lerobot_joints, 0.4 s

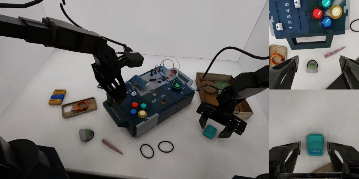R joints 8 14 50 -2 26 41, 259 -253 26, -2 0 -100, 53 85 -1, 55. L joints -38 -8 39 2 50 12, 243 107 190, 13 -9 -99, -81 -59 -5, 70. Camera -95 -9 586, 68 10 -72, 14 -99 0
{"right_j1.pos": 7.8, "right_j2.pos": 13.9, "right_j3.pos": 49.9, "right_j4.pos": -1.6, "right_j5.pos": 26.2, "right_j6.pos": 40.9, "right_grip.pos": 78, "left_j1.pos": -37.6, "left_j2.pos": -8.2, "left_j3.pos": 38.8, "left_j4.pos": 1.8, "left_j5.pos": 50.2, "left_j6.pos": 12.4, "left_grip.pos": 99}

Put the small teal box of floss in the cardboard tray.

{"right_j1.pos": 7.2, "right_j2.pos": 16.9, "right_j3.pos": 49.0, "right_j4.pos": -1.4, "right_j5.pos": 23.1, "right_j6.pos": 40.7, "right_grip.pos": 80, "left_j1.pos": -37.6, "left_j2.pos": -8.2, "left_j3.pos": 38.8, "left_j4.pos": 1.8, "left_j5.pos": 50.2, "left_j6.pos": 12.4, "left_grip.pos": 99}
